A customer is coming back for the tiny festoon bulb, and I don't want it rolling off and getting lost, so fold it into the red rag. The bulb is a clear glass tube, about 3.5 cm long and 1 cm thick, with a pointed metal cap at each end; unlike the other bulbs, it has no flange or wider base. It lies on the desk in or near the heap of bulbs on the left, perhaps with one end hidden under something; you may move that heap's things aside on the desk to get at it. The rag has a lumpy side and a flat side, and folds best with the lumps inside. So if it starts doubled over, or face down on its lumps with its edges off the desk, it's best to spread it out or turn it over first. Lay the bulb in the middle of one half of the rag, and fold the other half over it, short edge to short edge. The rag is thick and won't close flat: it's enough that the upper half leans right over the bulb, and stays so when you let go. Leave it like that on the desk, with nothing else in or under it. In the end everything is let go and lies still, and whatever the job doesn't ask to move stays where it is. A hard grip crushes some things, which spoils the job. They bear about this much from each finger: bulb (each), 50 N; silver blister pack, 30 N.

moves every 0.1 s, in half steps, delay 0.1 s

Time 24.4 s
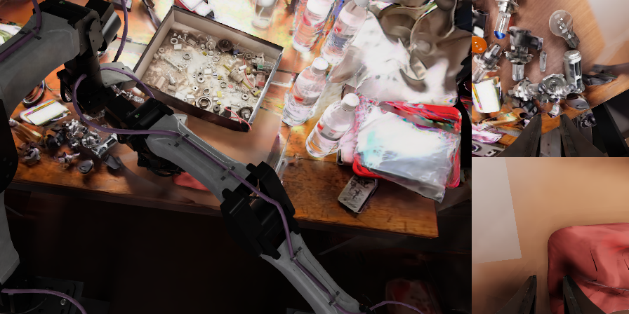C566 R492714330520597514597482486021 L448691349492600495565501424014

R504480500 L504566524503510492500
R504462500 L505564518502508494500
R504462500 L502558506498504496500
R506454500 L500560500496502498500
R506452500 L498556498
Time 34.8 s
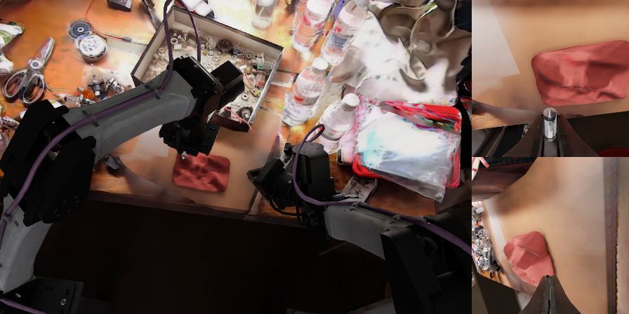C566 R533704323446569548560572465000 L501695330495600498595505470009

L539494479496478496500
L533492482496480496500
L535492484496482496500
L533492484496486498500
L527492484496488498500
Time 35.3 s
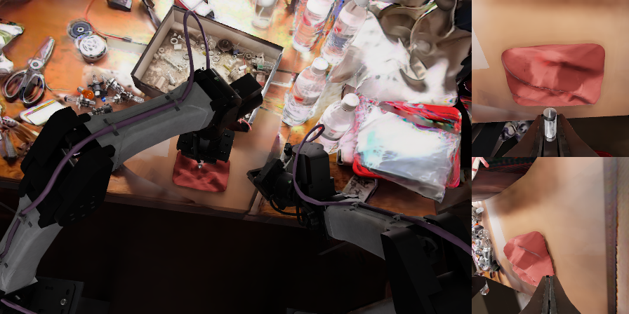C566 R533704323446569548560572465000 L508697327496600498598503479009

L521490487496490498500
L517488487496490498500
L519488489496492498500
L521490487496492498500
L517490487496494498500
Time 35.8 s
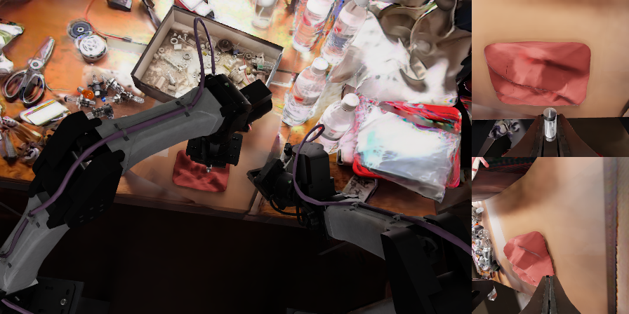C566 R533704323446569548560572465000 L512698325497600497599503484009

L509488489496494498500
L506486494
L504486496
L502486496
L504486496
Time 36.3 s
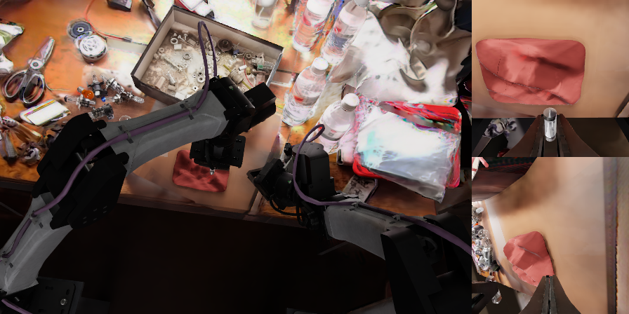C566 R533704323446569548560572465000 L513698324497600497599503486009

L502488496
L500490498
L498496496
hold
hold
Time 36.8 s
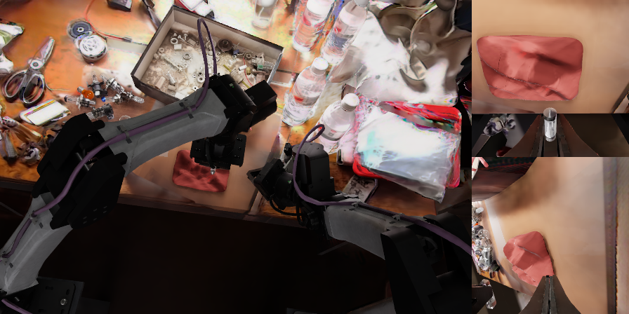C566 R533704323446569548560572465000 L513696324497600495599502486009

hold
hold
L509524515500502500500
L516550527500504500500
L518568529
L514574525500506500500
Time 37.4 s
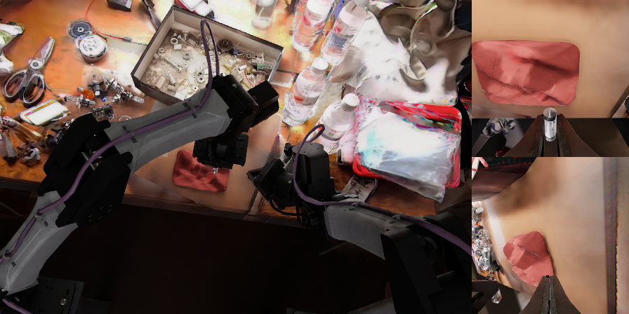C566 R533704323446569548560572465000 L515700325497600495599502486009

L509558521502506498500
L507544520504504496500
L505528516504504496500
L501522510
L496520506
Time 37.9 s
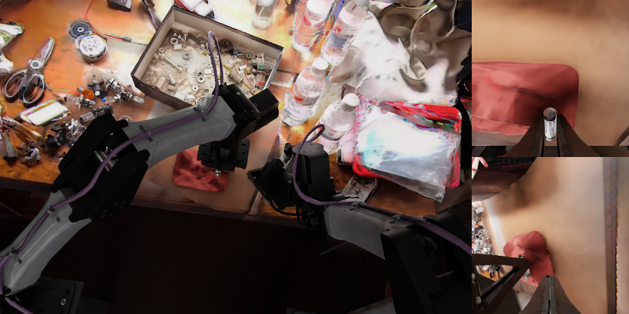C566 R533704323446569548560572465000 L517708327498600496599502484009

L494518504
L492518503500502502508
L492518503500502502508
L492516503498502502506
L496508502
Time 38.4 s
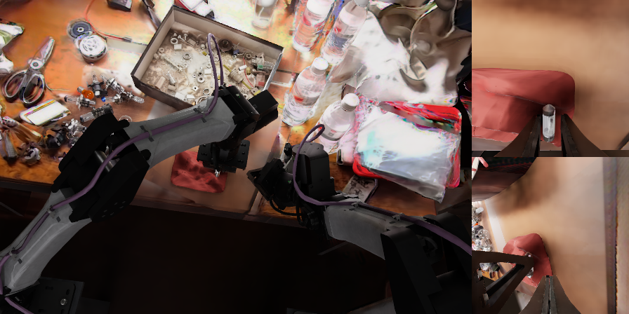C566 R533704323446569548560572465000 L517710327497600495599502484016

L498504502
hold
R490508503 L502482500
R478518503 L502466500
R470526506 L498452500
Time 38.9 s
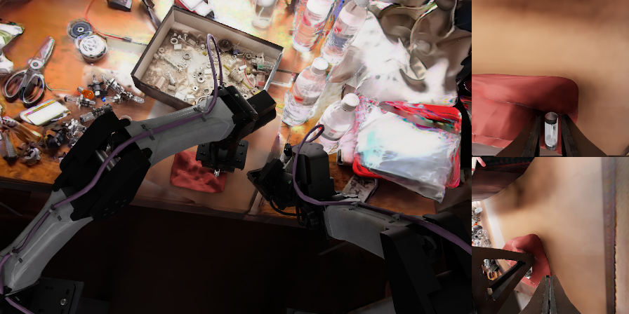C566 R534706323447570547560571463000 L516710328497600495599502483016

R463522511 L496440500
R465512516508500501500 L468440504508498493500
R469508520508502503500 L443434510513496487500
R478502524510502503500 L429440511519496483508
R480498523510502503500 L445442524524498476508
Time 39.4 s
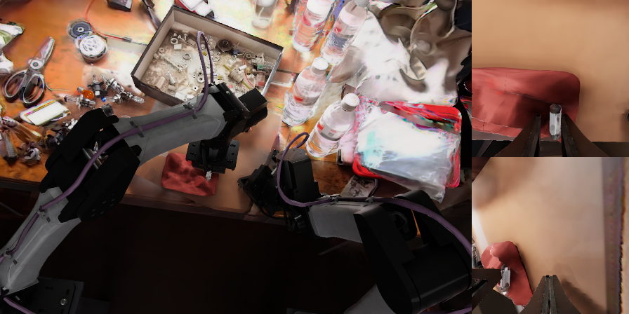C566 R529713321447572544562569462000 L506706326496600493599503485019

R484492523510502503500 L468456528526500476505
R483488519508500503500 L490470525521502481500
R485492517508500503500 L494476522519504485500
R487494515506500504500 L493474520519502485500
R487496515506500504500 L487470517517502487500
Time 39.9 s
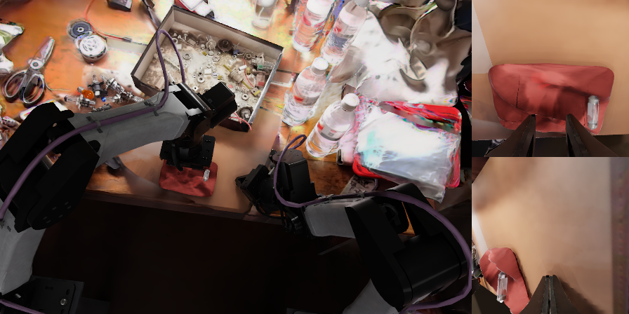C566 R528714323446570547561571464000 L499706327503600500599497485024

R489498511 L491466519517502487500
R489498509 L495466520517502487500
R488500507 L493468519515500489500
R490502507 L493470517513500489500
R490502505 L491470517513500489500
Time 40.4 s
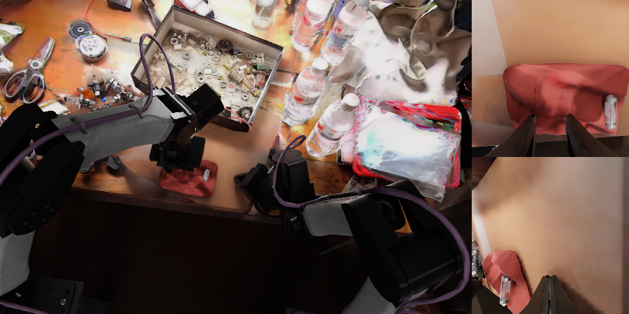C566 R527714324445569548560572465000 L495706327506600503599494484024

R490502505 L497468514513500491500
R492502503 L503466512511500491500
R492502503 L509466511511502491500
R492502503 L509468511512502493500
R494504502 L507468510510500493500
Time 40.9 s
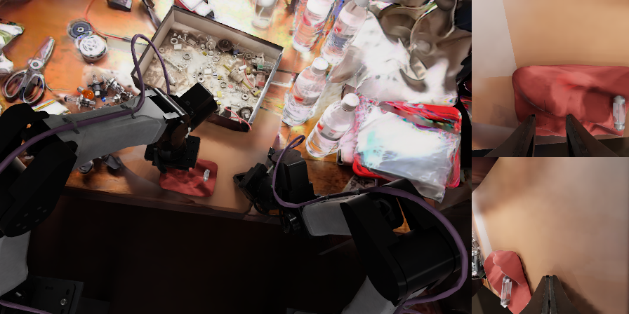C566 R527714324445568548560572466000 L494706328507600504598493484024

R496502500 L507468510510500493500
R500502500 L505470508508500493500
L502482506506500498500
L500496502
L498504500
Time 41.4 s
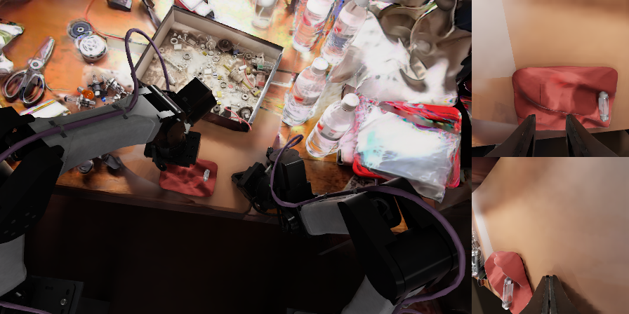C566 R526714324445568549560572466000 L494702329511599508598491484024

L498506500
L500506500
L500506500
L500504498
L500506498
L500504498
L500504500
L500504500
L500504500
L500504500
L500504500
L500504500
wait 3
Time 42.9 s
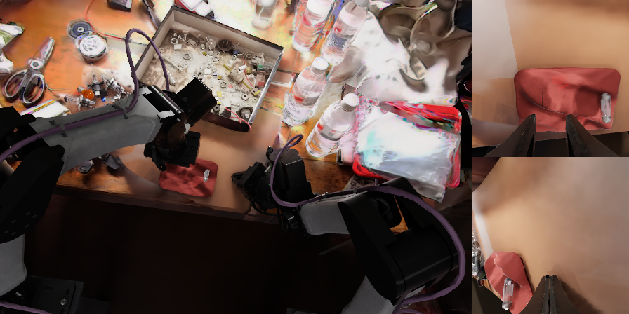C566 R526714324445568548560572466000 L494702329510599509598492484024

hold
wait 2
L522496493497500508495
L539492485495500516495
L555490482494500522495
L554488470492500527500
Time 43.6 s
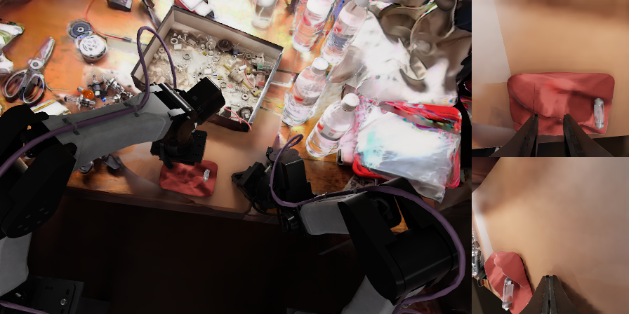C566 R526714324445568548560572466000 L501702330506599508598496482019

L524492472492496525500
L508494475492494525500
L500496476492494525500
L509496481494494522500
L507496481495496520500
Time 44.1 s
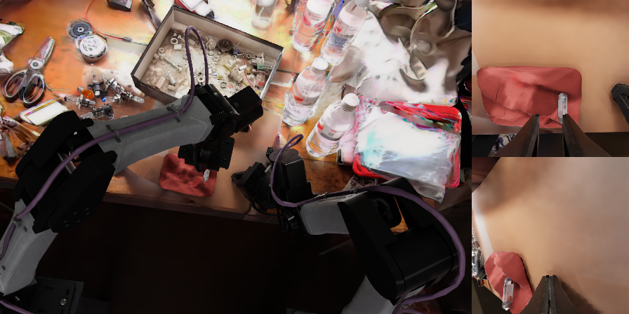C566 R526714324445568548560572466000 L509701327495600505598506482018

L502500478495496518500
L499502482495496516500
L497504486495496516500
L499506488495496514500
L501506486495498514500
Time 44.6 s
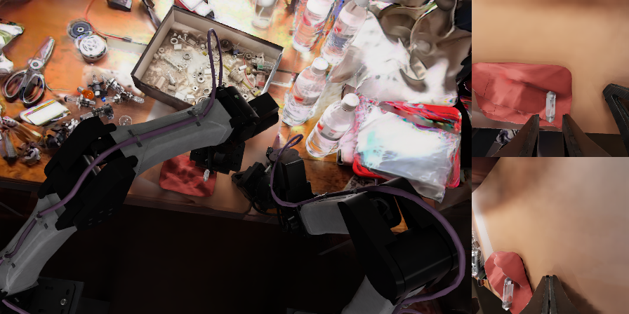C566 R526714324445568548560572466000 L512702326488599503598513482018

L497502486497498512500
L493500488497498510500
L489496489499498508500
L489496493498496506500
L491496493
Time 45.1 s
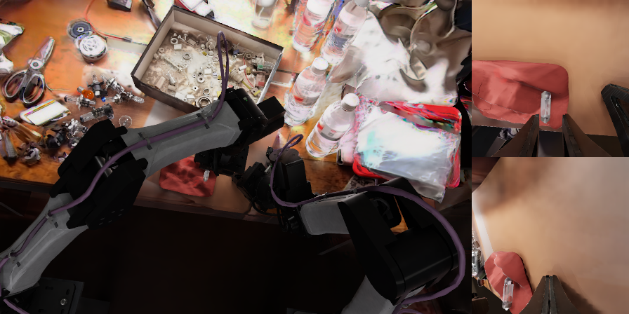C566 R526714324445568548560572466000 L513703325485599502597515481018

L491496493
L494496494
L498498496
hold
hold
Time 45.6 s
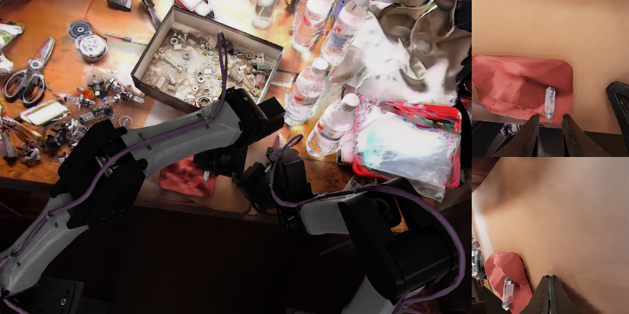C566 R526714324445568548560572466000 L512702324483599502597517483018

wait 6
L498512500
L494524498
L492528499
L492530499
L498522504
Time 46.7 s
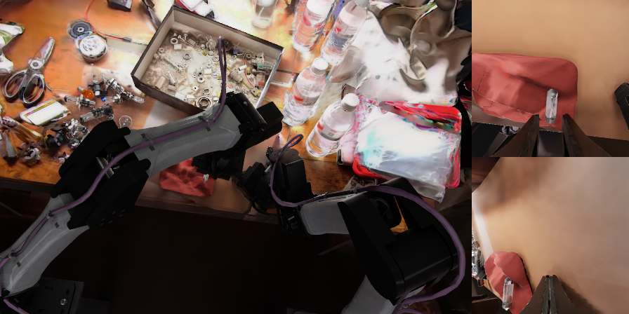C566 R526714324445568548560572466000 L511706323481598501597519483018

L498520504
L498516504
L496516504
L496516504
L494520502
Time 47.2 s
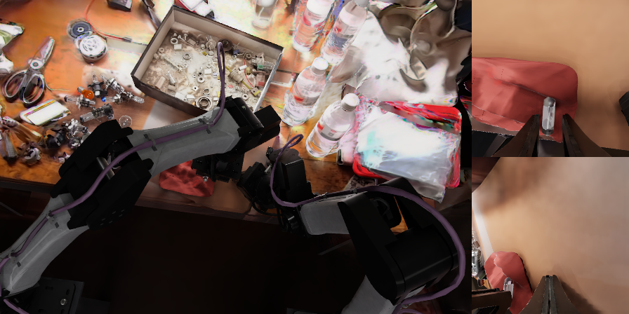C566 R526714324445568548560572466000 L511709323482598501597518483018

L494516502
L496508504
L496506504502502498495
L496506502500502500495
L496504502500502500494
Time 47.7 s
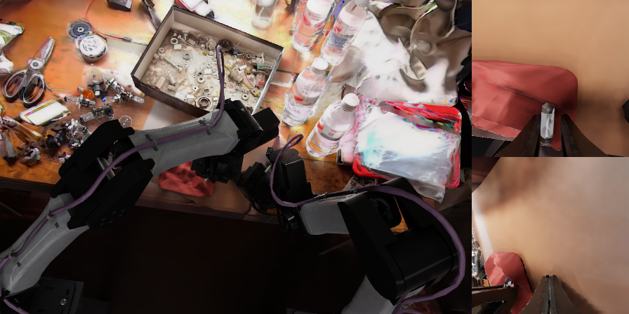C566 R526714324445568548560572466000 L511711323482598502597518483013

L496502502500502500495
L496502500500502500495
L496502500
hold
hold
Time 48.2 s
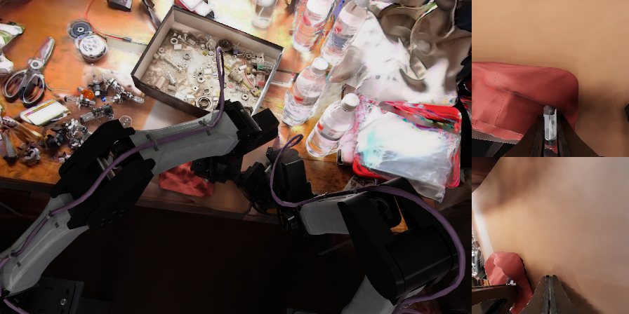C566 R526714324445568548560572466000 L511711323482598502597518482009

hold
hold
hold
L498496498
L500496498
L500496498
L500496498
L500496498
L500496500
L500496500
L500496500
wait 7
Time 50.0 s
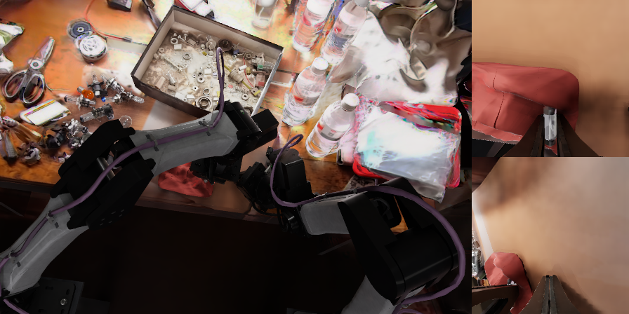C566 R526714324445568548560572466000 L510711323482598502597518482009

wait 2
L502486502
L502476502
L500474504506500494500
L503476510513502487500
L501480514519502483500
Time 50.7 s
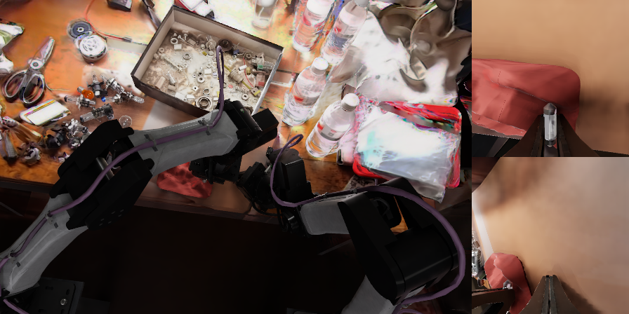C566 R526714325445568548560572466000 L509709322482598501597518482009

L505488522523504480500
L510496529527504478500
L514500533528506476500
L514502533527506478500
L518504533525504480500
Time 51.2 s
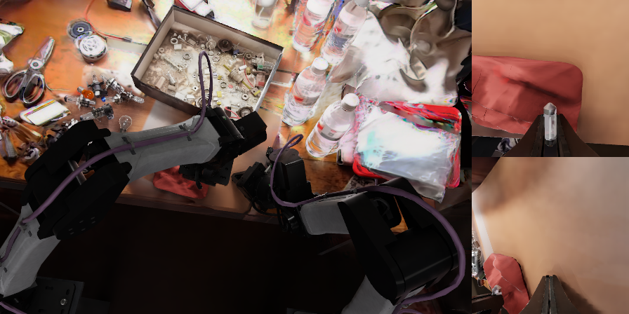C566 R526714325445568548560572465000 L506708322490599512597512481009

L520512531519502485500
L518518527513502487500
L516514523511502489500
L513508519509500491500
L511504517508500493500
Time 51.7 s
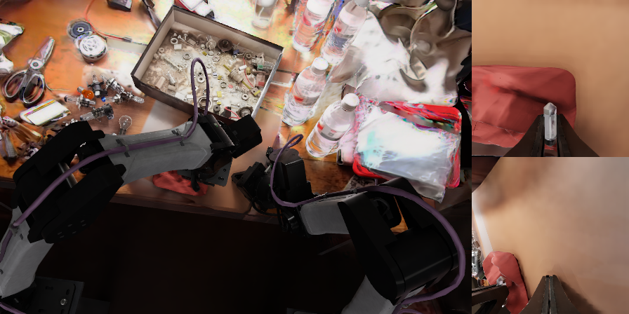C566 R526714325445568548560572465000 L507710324495598517598509480009

L509502517508500493500
L509502515506500496508
L507502516506500496508
L505500512504500496506
L505502510
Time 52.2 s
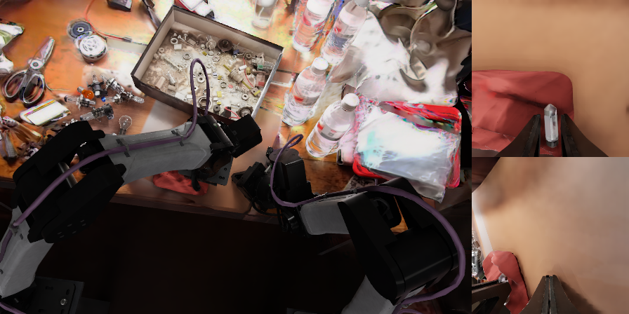C566 R526714325445568548560572465000 L508710325496598519598508480016

L502502504
hold
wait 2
L498488498
L498474498
L500458498
